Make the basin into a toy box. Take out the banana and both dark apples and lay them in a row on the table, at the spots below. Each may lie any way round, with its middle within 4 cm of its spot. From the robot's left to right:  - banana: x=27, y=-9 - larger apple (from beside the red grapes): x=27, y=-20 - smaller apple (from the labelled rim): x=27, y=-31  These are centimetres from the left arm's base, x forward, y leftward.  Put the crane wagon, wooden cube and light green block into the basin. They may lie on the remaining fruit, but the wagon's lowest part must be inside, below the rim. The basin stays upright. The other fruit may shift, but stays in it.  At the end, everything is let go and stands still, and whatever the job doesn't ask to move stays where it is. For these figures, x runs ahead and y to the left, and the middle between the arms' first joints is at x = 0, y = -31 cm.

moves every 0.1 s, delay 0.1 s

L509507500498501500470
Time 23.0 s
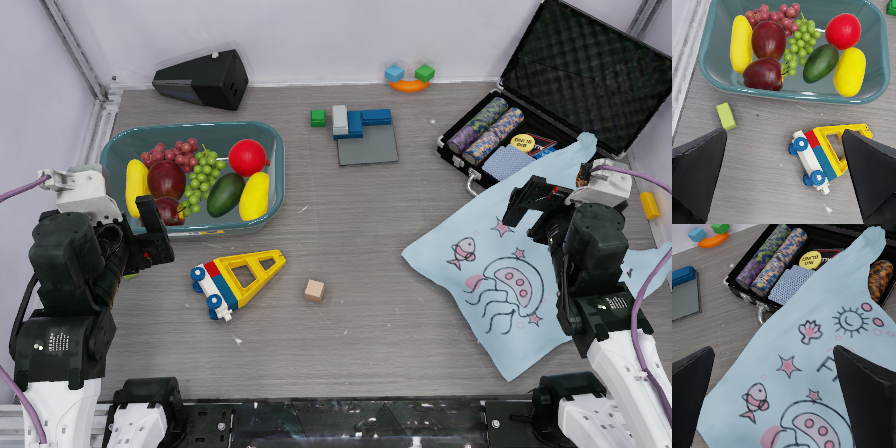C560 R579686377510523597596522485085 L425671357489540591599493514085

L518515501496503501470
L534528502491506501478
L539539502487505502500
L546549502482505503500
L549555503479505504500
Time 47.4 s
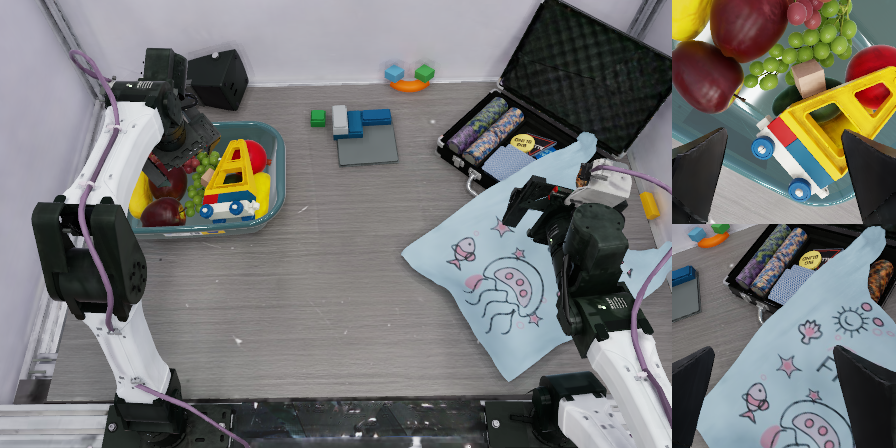C560 R579686377510523597596522485085 L425705407476588541580494560084

L457508529508546523500
L466514528505543519500
L480513523504533514500
L490513521503524509500
L496511516502515506500
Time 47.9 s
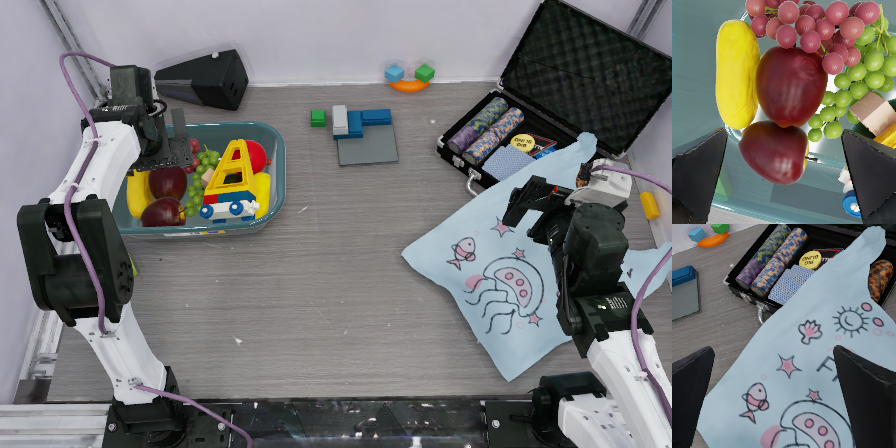C560 R579686377510523597596522485085 L413711412480583553597510522084

L498510512501509503500
L498506509502505502500
L498503508502504501500
L497503507502503501500
L497503506502503501500
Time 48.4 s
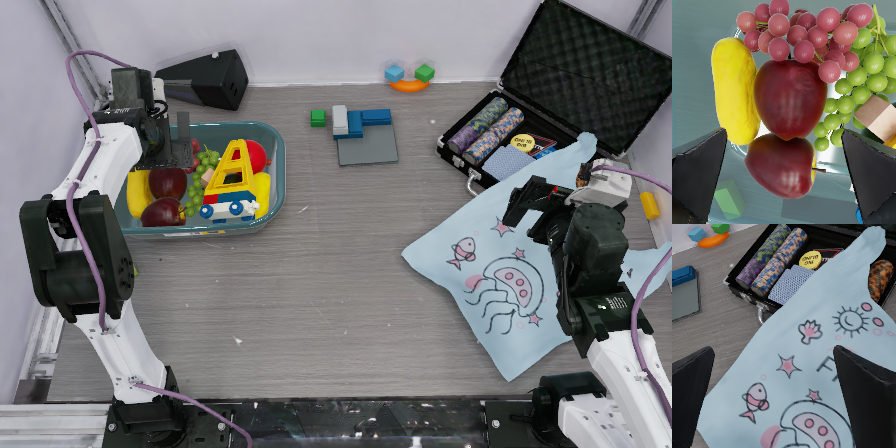C560 R579686377510523597596522485085 L413712414482582554598511515084

L497503506
L498503504
L499502503
hold
hold
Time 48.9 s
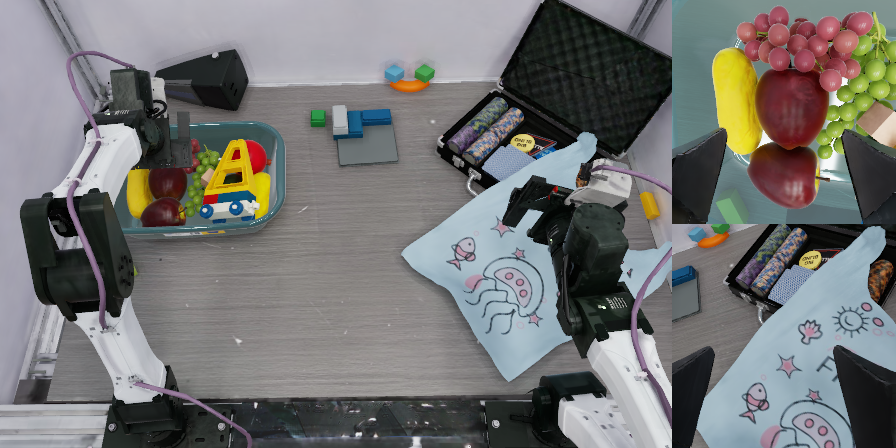C560 R579686377510523597596522485085 L413713415482582555598512513084

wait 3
L500508499498497499500
L499517500496494499500
L499525500494493499500
L499528500493492498500
L499525501494493499500
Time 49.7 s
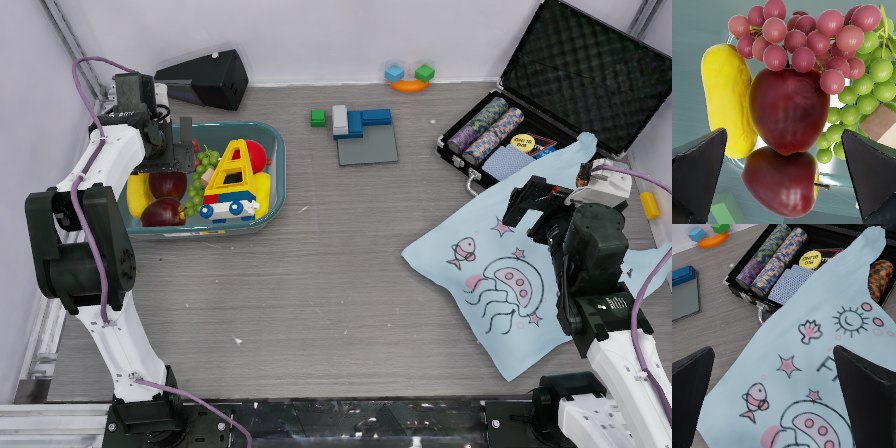C560 R579686377510523597596522485085 L413721415483585550598511515084

L499520502495494500500
L498518503496495501500
L498519505497496501500
L498510506499497501500
L497504506501497502500
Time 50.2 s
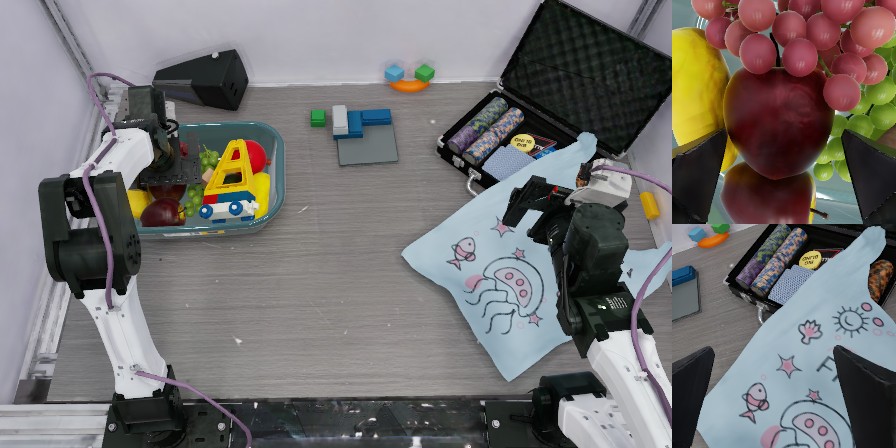C560 R579686377510523597596522485085 L414730414483589543598510516084

L497498505500497502500
L497494505500497502500
L497494505500497502460
L497494505501497502460
L497494504501497501460
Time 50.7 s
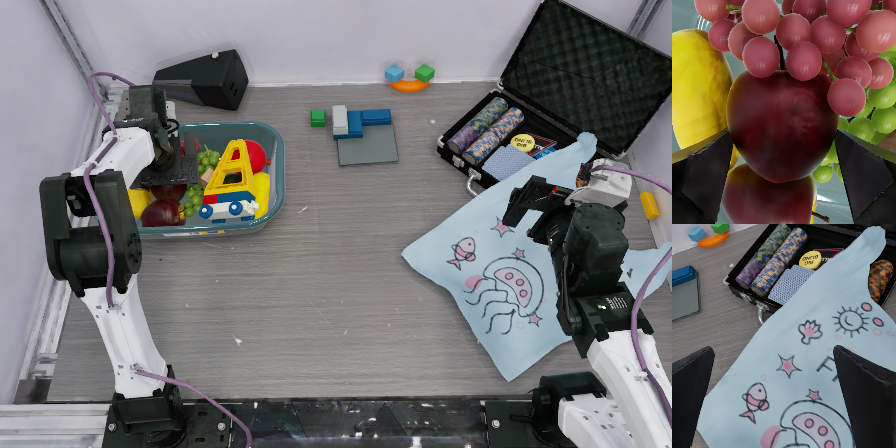C560 R579686377510523597596522485085 L413730414483589543598511517071

L499494504501498501460
L499494504501498501460
L499494504501498501460
L498480505503498501490
L497466505505498501490
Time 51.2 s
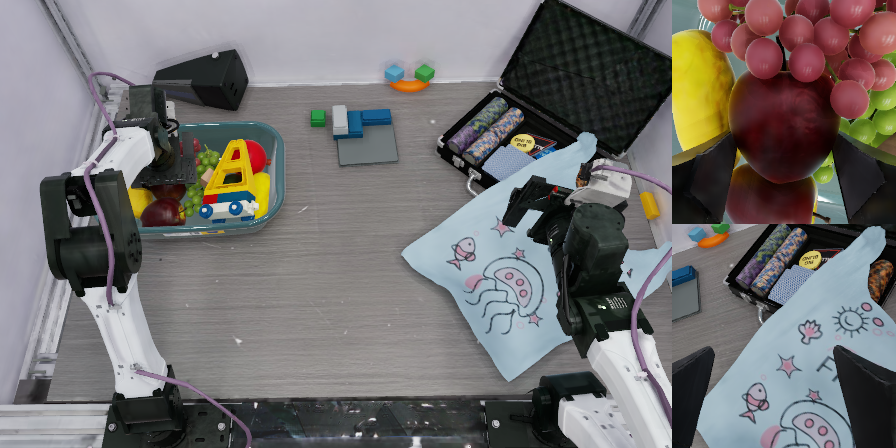C560 R579686377510523597596522485085 L413730414482589542598511517067

L497460506506498501490
L496457506508499502490
L495446507512499502490
L494437507515499503490
L497418506519501504490
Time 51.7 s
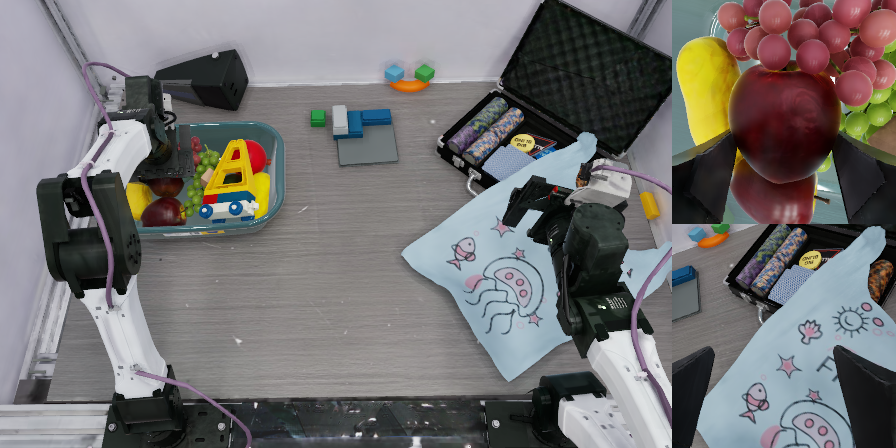C560 R579686377510523597596522485085 L413723415482588544598511518067

L500405504522502504490
L516403491521504503490
L532407479518506503490
L551428462509507501490
L566450452502509500490
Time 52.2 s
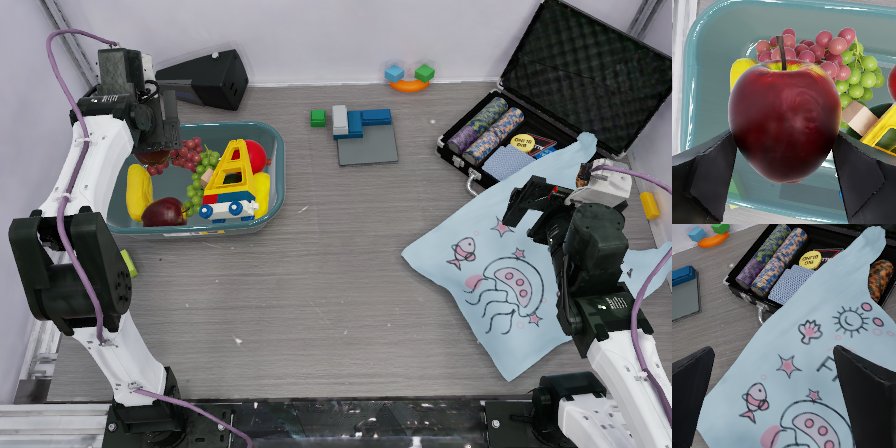C560 R579686377510523597596522485085 L418691413482574564598509517067

L571476443495508498490
L567492438491507498490
L564503435489505499490
L563508434489505500490
L561514435490504501490
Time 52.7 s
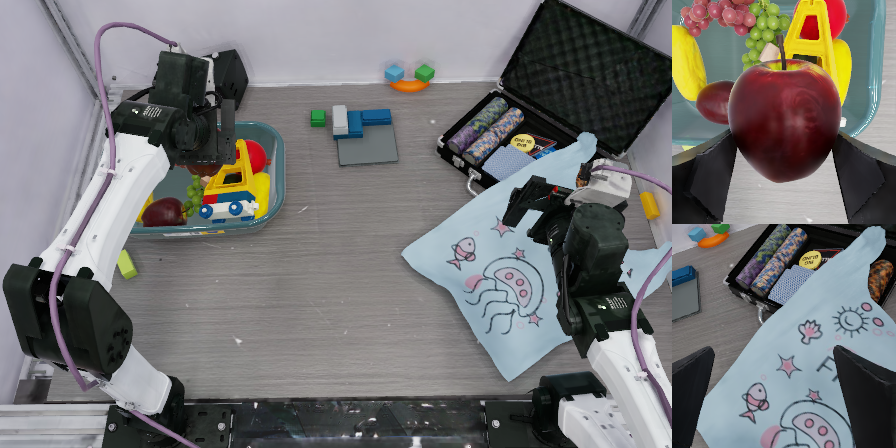C560 R579686377510523597596522485085 L449685394494579561600507501067

L559519437491503501490
L553532441492502502490
L548542446493501502490
L536557455495501503490
L529565467497500503490
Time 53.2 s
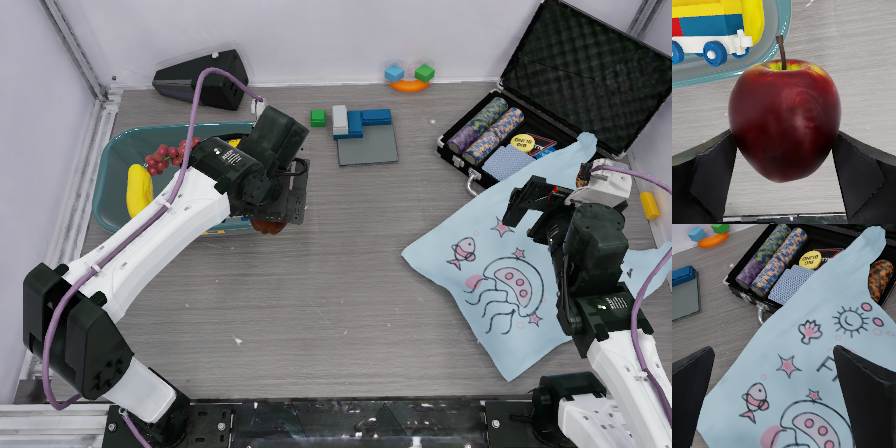C560 R579686377510523597596522485085 L474698372498586550599509488067

L519566482499500502490
L513564495501499502490
L507555502502499501490
L505547504502499501490
L503533505503499500490
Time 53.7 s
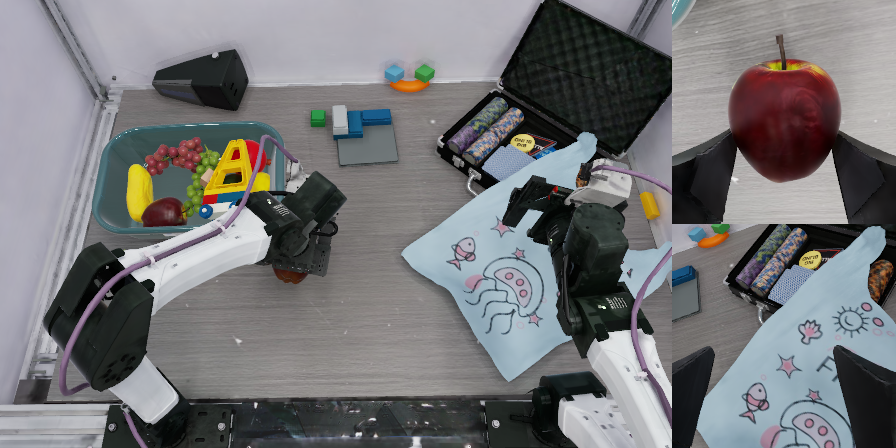C560 R579686377510523597596522485085 L478723366495589545598512486067

L503526505503499500490
L500517502
L498512500
L497507498
L496504497
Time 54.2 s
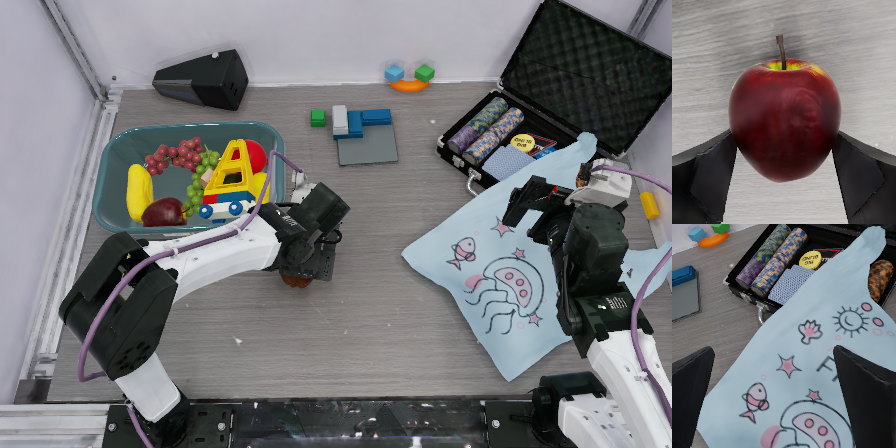C560 R579686377510523597596522485085 L480728368497588547599510487067

L494504496501500503519
L494504496500500503519
L494504496500500503518
L494505496500500503500
L494504496
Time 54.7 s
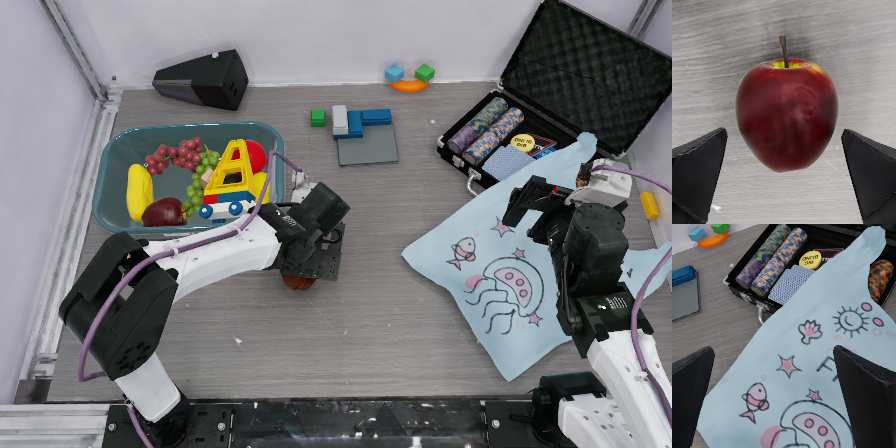C560 R579686377510523597596522485085 L480728368497588547599510487085

L494504496
L494504496
L495504496
L497502498
L499500499
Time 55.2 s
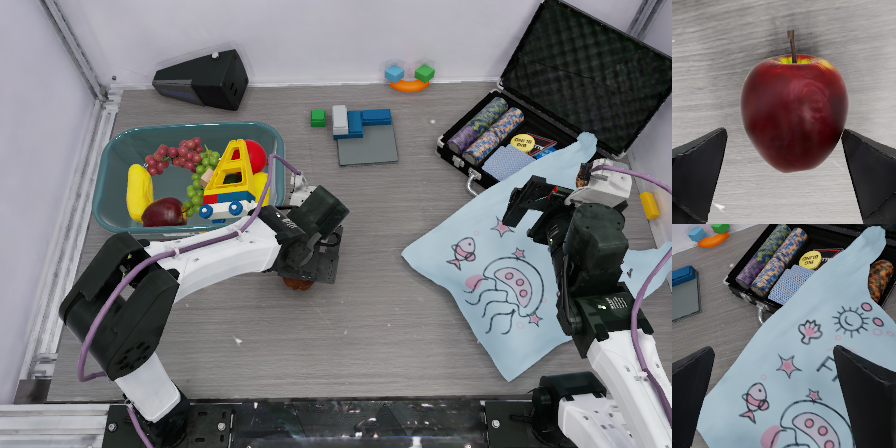C560 R579686377510523597596522485085 L479729367495588546598512487085

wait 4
L501483500501500499500
L501467500502500499500
L496447503503505498500
L493429508504510496500
L473430517504523497500
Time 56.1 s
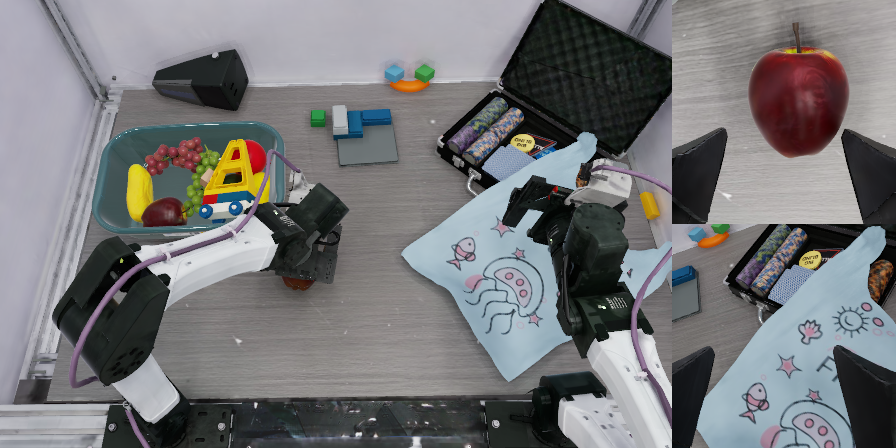C560 R579686377510523597596522485085 L478720367497587549598512485085

L453441521501533499500
L439462523497542502500
L440476522495549503500
L450486521495555502500
L457489521496559500500
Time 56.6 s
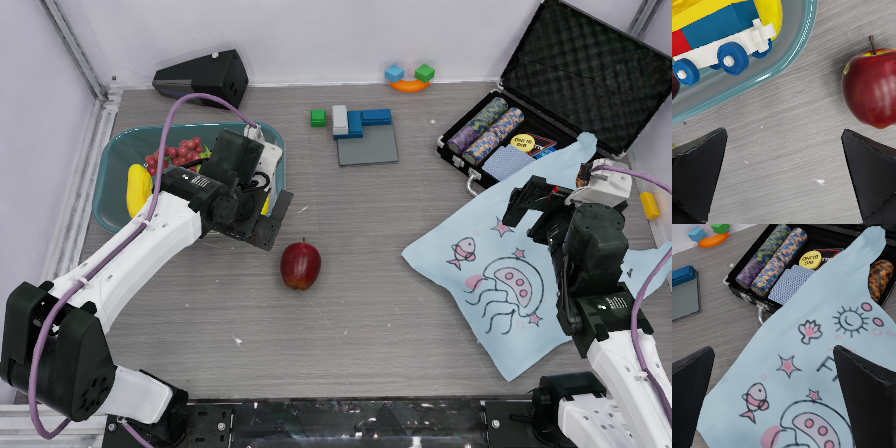C560 R579686377510523597596522485085 L456706377509587548590513459085

L460492523497560498500
L461498524497560497500
L459501523496560496500
L458501521496560495500
L458501520497556493500
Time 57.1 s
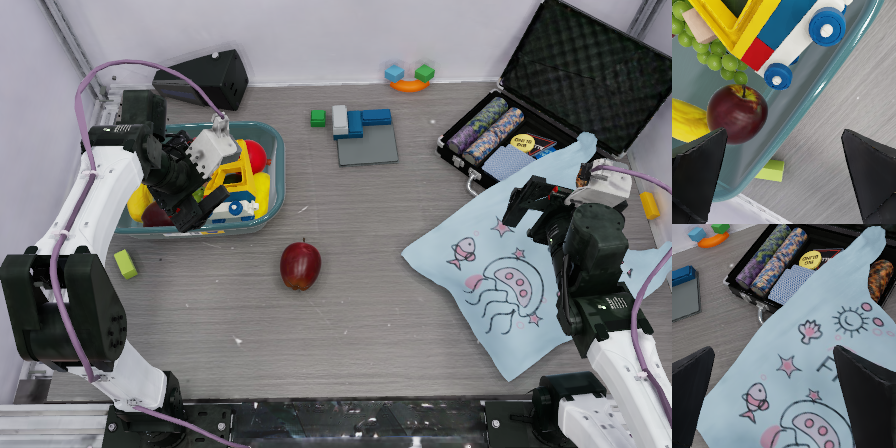C560 R579686377510523597596522485085 L430706390529591528547511413085

L459502516496552492500
L468505509495543491500
L476507504494536490500
L494509495494525490500
L505510490494517489500
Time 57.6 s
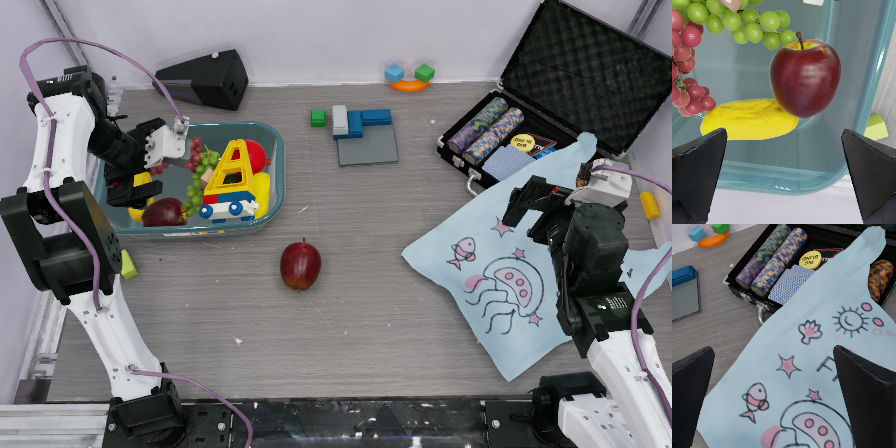C560 R579686377510523597596522485085 L412710399536593510506508400085

L512506488495510490500
L513501491497505490500
L512500493497502491500
L512499494497501491500
L511499493497500491500
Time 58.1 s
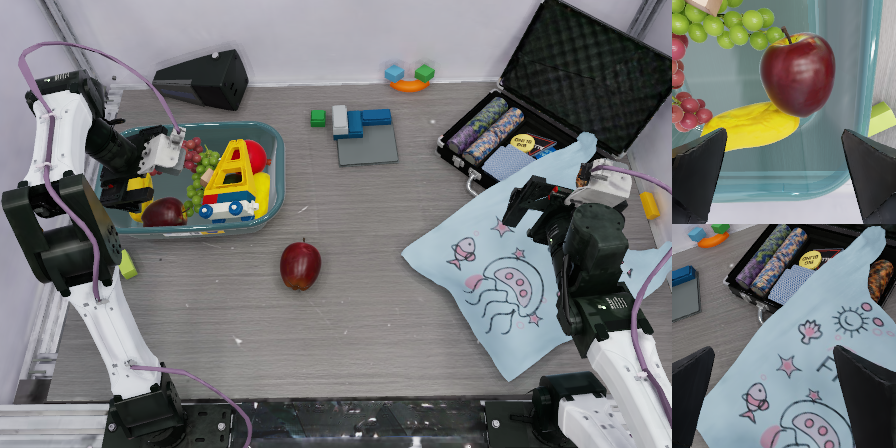C560 R579686377510523597596522485085 L411712398538593503495506400085

L511499493497500491500
L511499494497500491500
L508499496498500493500
L504499499499499495500
L501497501
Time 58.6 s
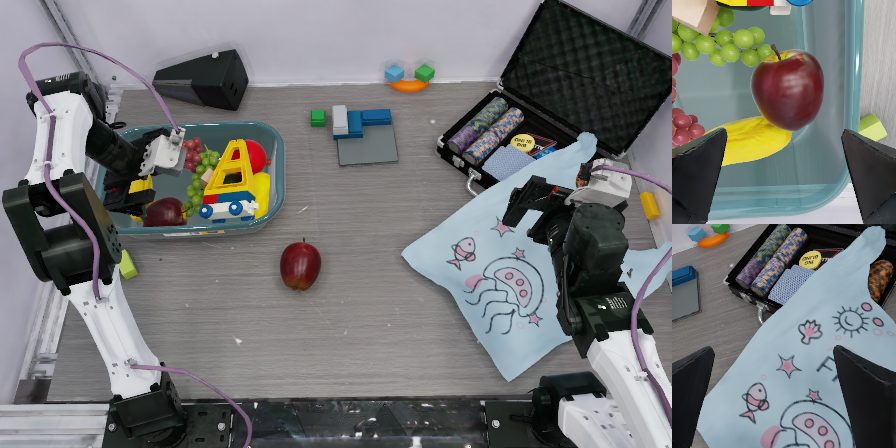C560 R579686377510523597596522485085 L414712396545589499494502400085

L500497503
L499498502
L499499502
hold
hold
hold
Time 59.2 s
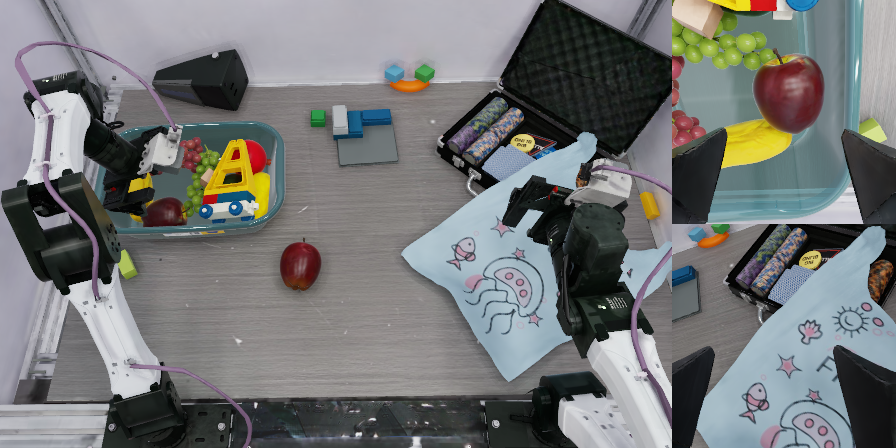C560 R579686377510523597596522485085 L414711396546589500495503400085

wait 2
L500510500499500501500
L502520501497500500500
L502529500496500500500
L502537498494500500500
L503539497493500500500
L502536500494500500500
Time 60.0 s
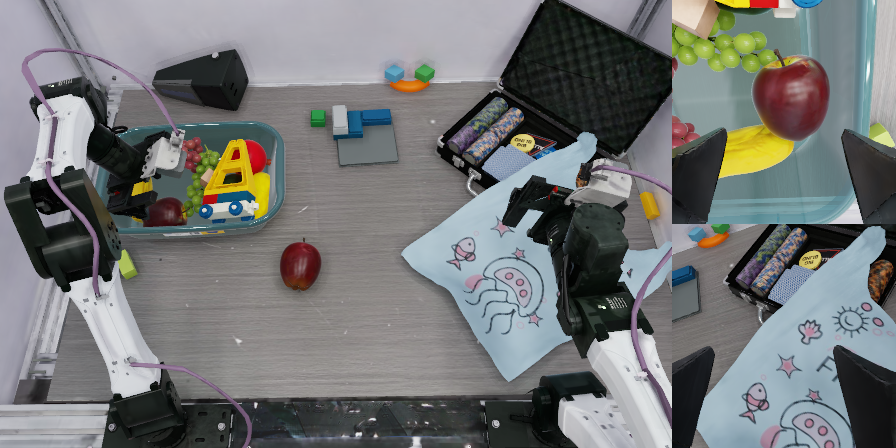C560 R579686377510523597596522485085 L414718397547588498495500400085

L502534502495500500500
L502534502494500500500
L502534501494500500500
L502534500495500501500
L502524500497500501500
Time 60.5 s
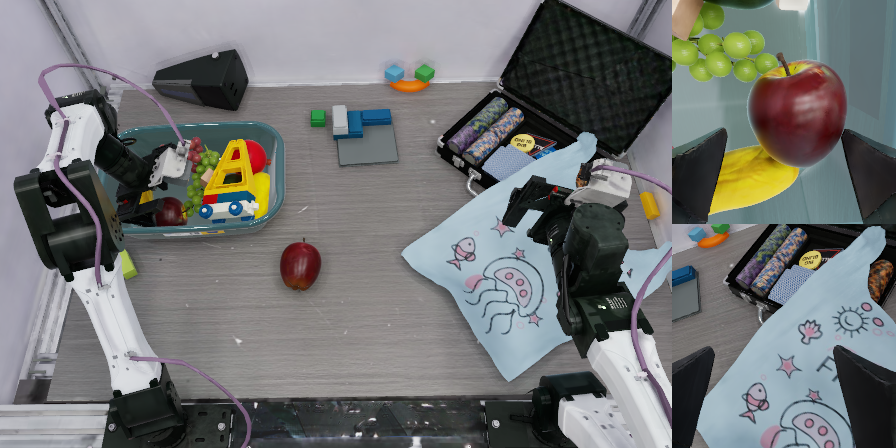C560 R579686377510523597596522485085 L414729398548587493495495400085

L502516501
L502509501
L502505501
L503505500499500502460
L503505500498500502460
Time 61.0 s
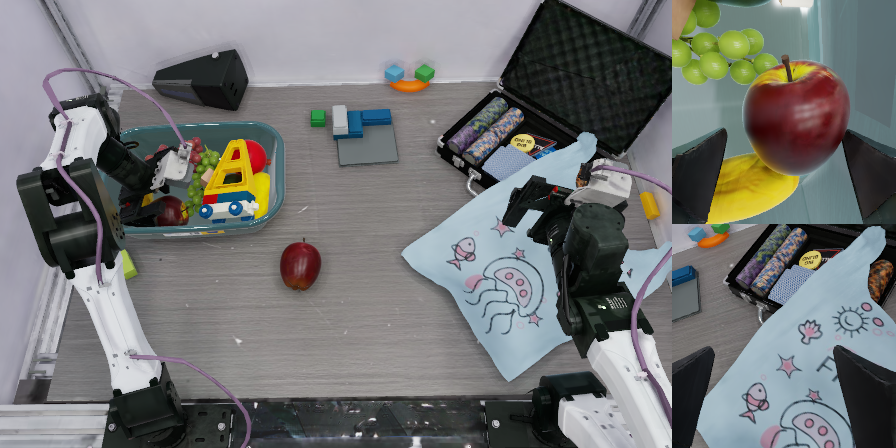C560 R579686377510523597596522485085 L414730398548587493496495400079

L502505501499501502460
L502505501499501502460
L501505501499501502460
L501505501499501502460
L501505501
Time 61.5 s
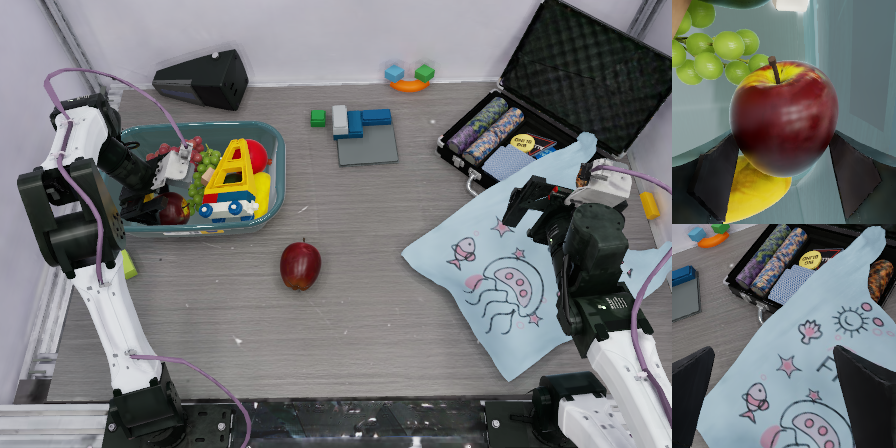C560 R579686377510523597596522485085 L414730398548587493496494400064

L501504501
L500504500
L500503500
L500502500
L500502500
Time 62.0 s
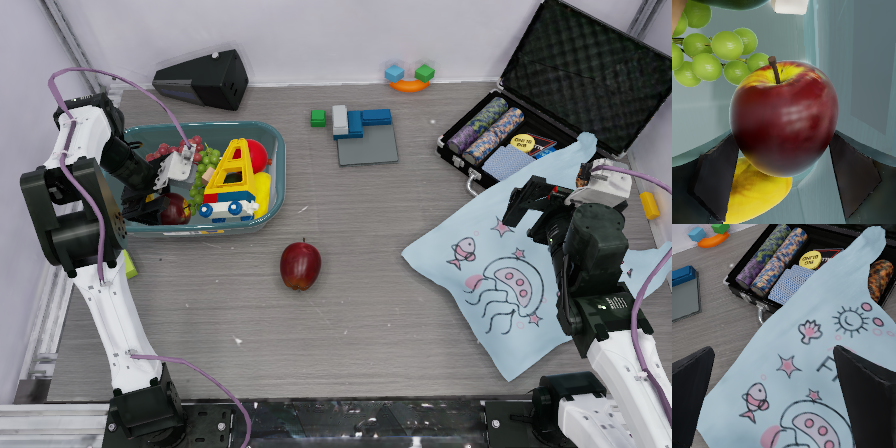C560 R579686377510523597596522485085 L415731398547588492495493400064

L500502500
L500502500
L500502500
hold
L500502499
L500502499
hold
L500489500501500500490
L500476500502500500490
L500464501504500500490
L500453502507500501490
L503433501510499501490
L506415498512498501490
L523399491513496500490
L541393483513494499490
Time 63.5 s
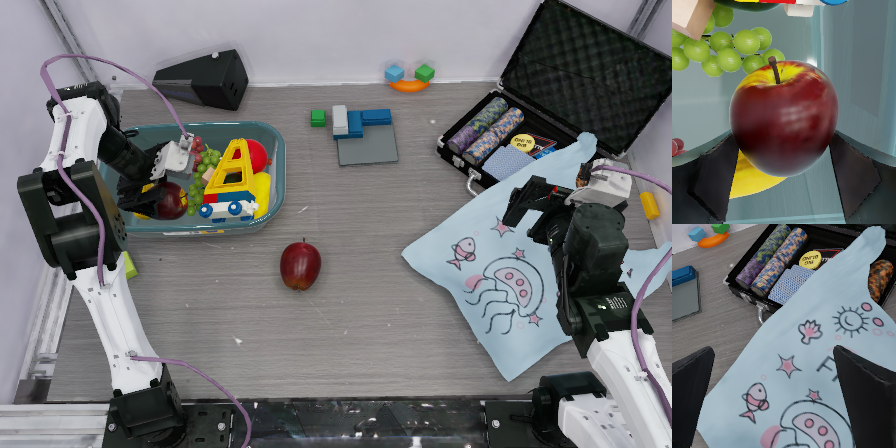C560 R579686377510523597596522485085 L415718401544590499496502400064

L564410471508492496490
L579428464504490493490
L587453459499488490490
L587469461497486490490
L585478466498484490490
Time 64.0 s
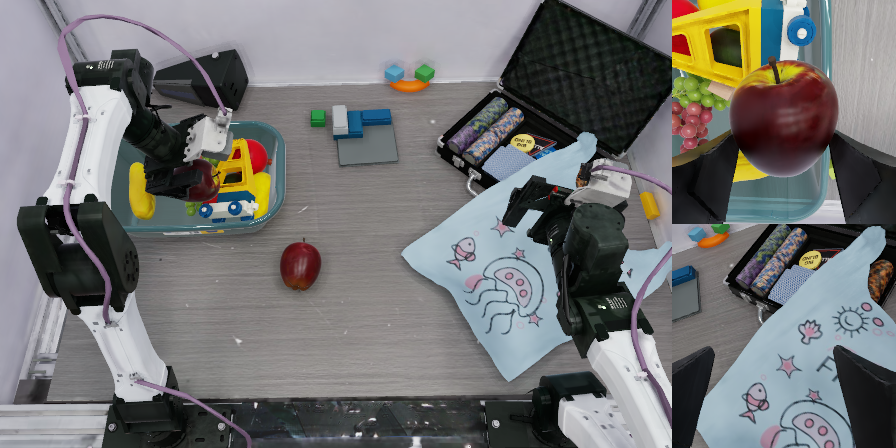C560 R579686377510523597596522485085 L443697390545589505500506400064

L584480469500483490490
L584481471502482489490
L583480473503482489490
L582482476504481488490
L580484479505481489490
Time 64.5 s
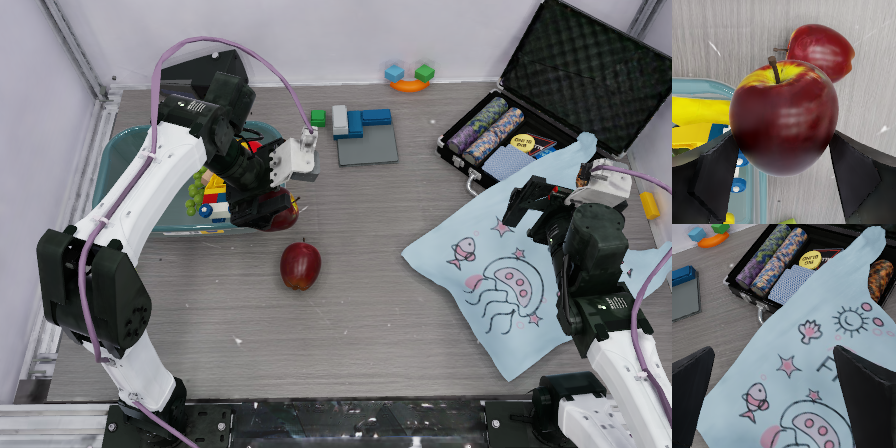C560 R579686377510523597596522485085 L474697377550587505509501400064

L577497481504480490490
L575505484504481490490
L558526492502481493490
L543543500500482497490
L524555510499484500490
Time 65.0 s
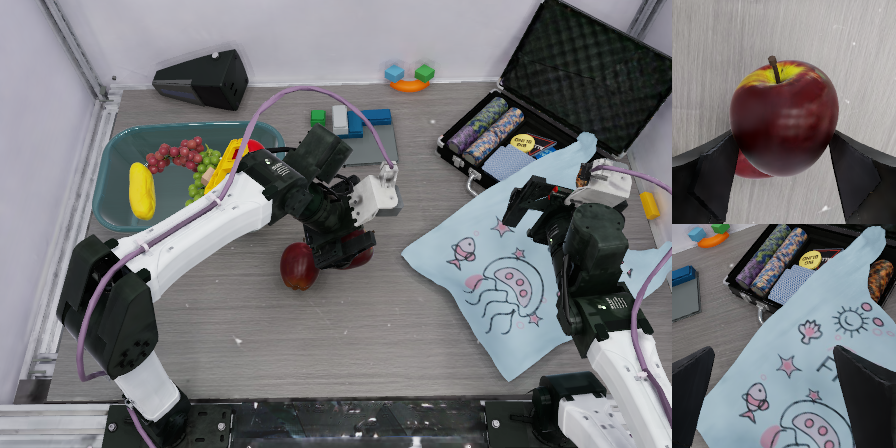C560 R579686377510523597596522485085 L505708363552585509522497403064

L511560516498485503490
L506546516500489502490
L507531516502493500490
L507517515504496498490
L506511513504497498490
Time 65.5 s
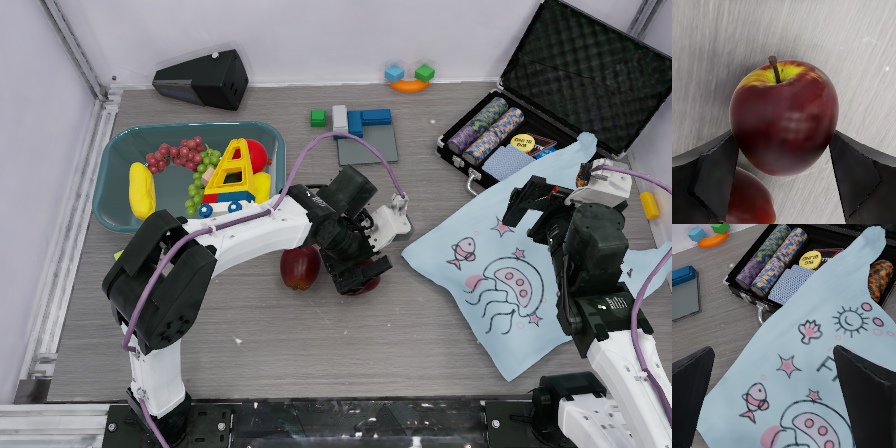C560 R579686377510523597596522485085 L506731364543590508534492406064

L504504511504498497490
L503504511504498497490
L501503509503498498490
L501502508503499499490
L501502507503499499522
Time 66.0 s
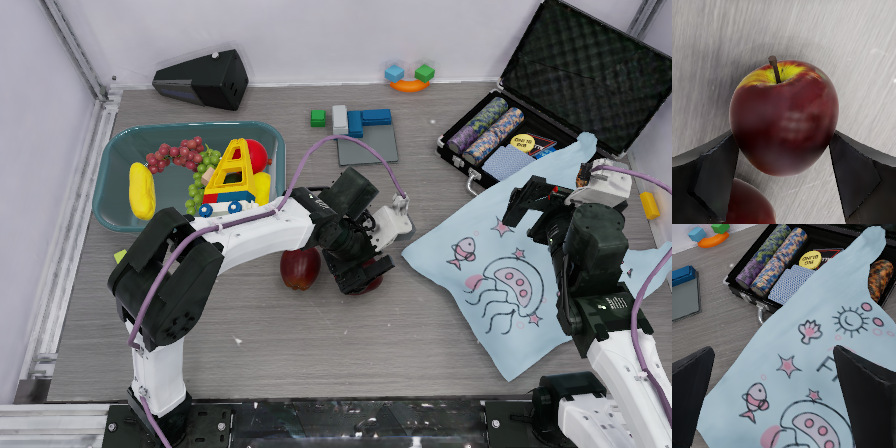C560 R579686377510523597596522485085 L507732365544589509535492406064

L501502507503499499522
L500502508503499499521
L499498507503499499500
L500492507503499498500
L502491506503499498500
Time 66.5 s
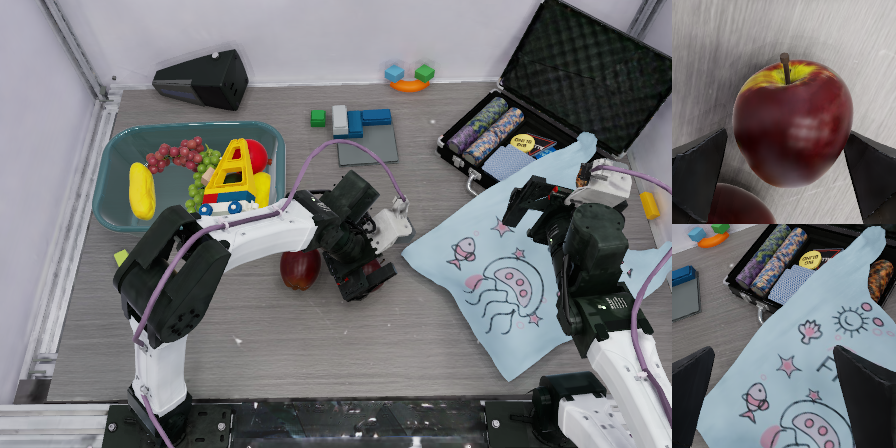C560 R579686377510523597596522485085 L507734365543590509535492407085

L501491505503500498500
L501492504
L501492503
L500492502
L500493502
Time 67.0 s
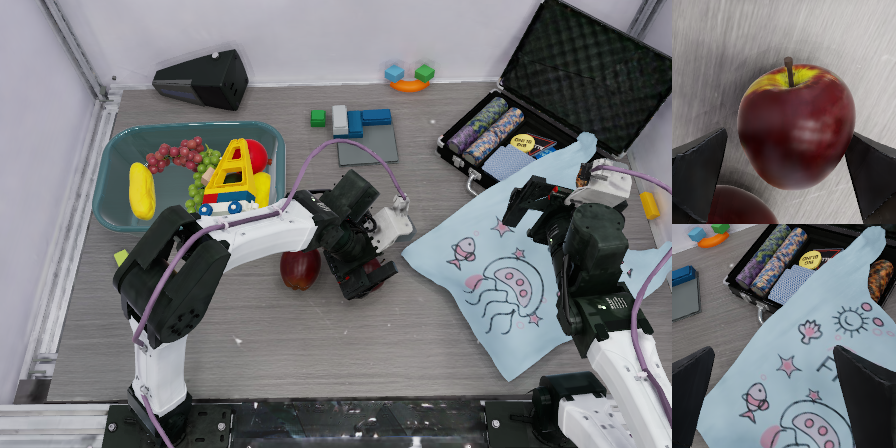C560 R579686377510523597596522485085 L508734366544589510535493407085

L500495501
L499498501
hold
L498502500
L498502500
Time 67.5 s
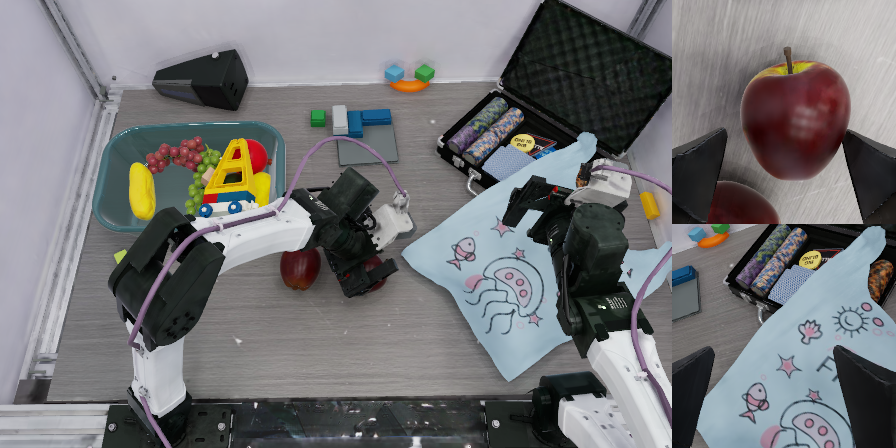C560 R579686377510523597596522485085 L508732366545588511535494407085

L499502500
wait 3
L500483500501500499500
L500465500502500497500
L496441502505497495500
L494422506508493492500
L476418516509486492500
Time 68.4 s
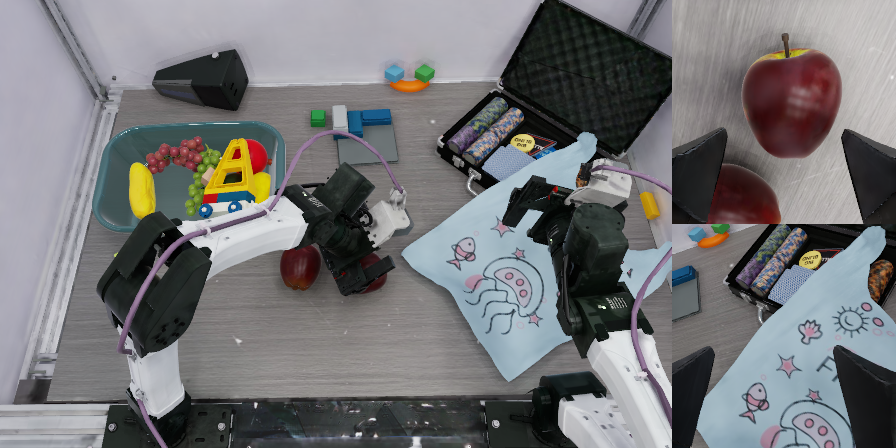C560 R579686377510523597596522485085 L506725366547588513535495407085

L456426523507479493500
L433449529503472497500
L422468532500468500500
L419483531499466501480
L418493530498465501480
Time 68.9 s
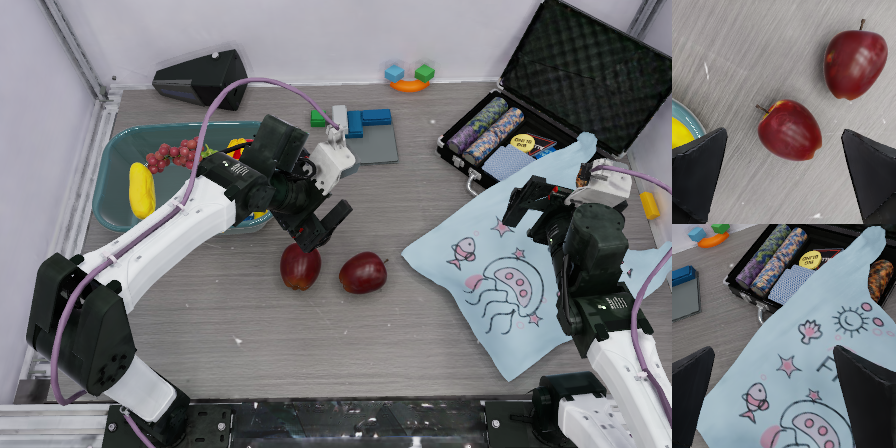C560 R579686377510523597596522485085 L483700379545580539563502423080

L417500529498464500485
L417504529499463500500
L418507529500463499500
L419505532502463498500
L420503536505463497500
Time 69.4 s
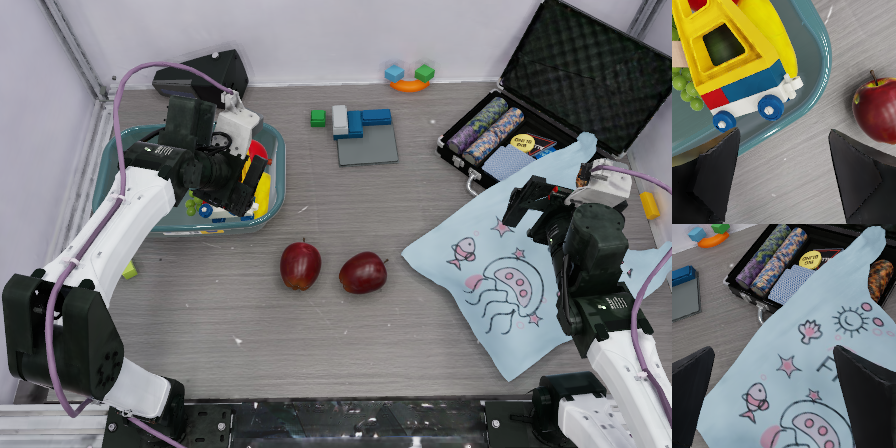C560 R579686377510523597596522485085 L451700389524581553589503455065

L420503540506463497500
L420508542505465497500
L420513544504466497500
L425513545504470498500
L430511545505473499500
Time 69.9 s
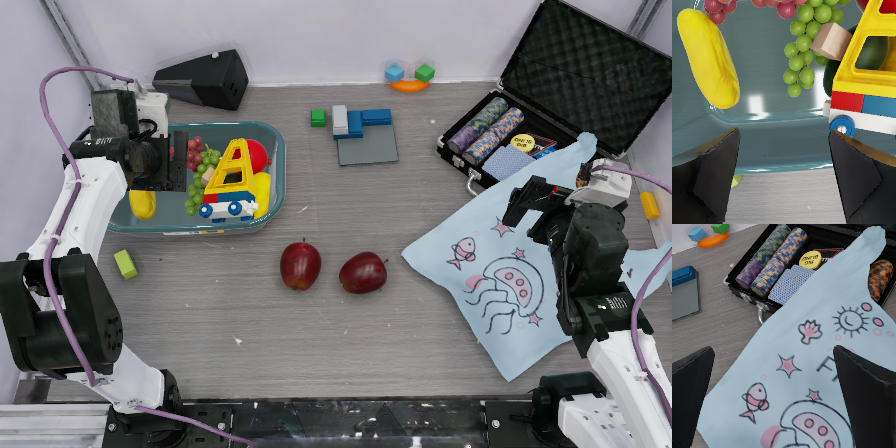C560 R579686377510523597596522485085 L418704400499580560600502499065

L445514539504479499500
L456519533502483498500
L472520525500488498500
L484519520499492498500
L492510516501495499500
